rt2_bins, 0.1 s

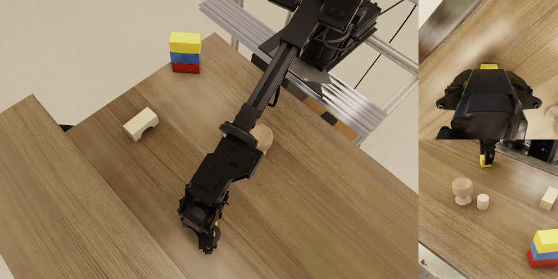R 434 116 33, 1 1 -100, -65 -76 -1, 49. Camera 510 198 546, -32 -33 -89, -73 68 0

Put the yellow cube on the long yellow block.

0 128 128 127 128 128 128 0
